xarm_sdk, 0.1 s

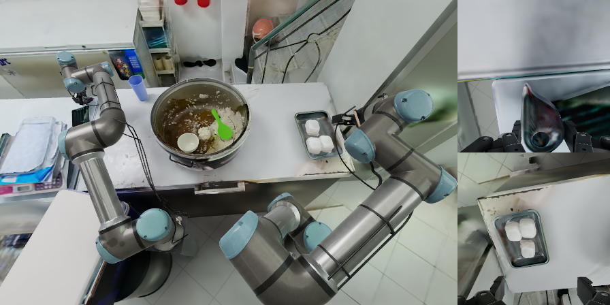R 372 -366 431, 47 -1 -88, 1 100 0, 87. L 689 946 47, -2 26 -96, -100 -8 0, 54. Camera -141 33 1090, 47 2 -88, 8 -100 2
right.set_servo_cartesian([371.8, -365.6, 431.1, -179.7, 28.3, 179.6])
right.set_gripper_position(847)
left.set_servo_cartesian([689.1, 946.5, 46.8, -179.9, 15.3, -85.6])
left.set_gripper_position(524)

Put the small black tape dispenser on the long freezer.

right.set_gripper_position(848)
left.set_servo_cartesian([749.6, 849.5, 41.0, -179.9, 15.6, -83.6])
left.set_gripper_position(128)
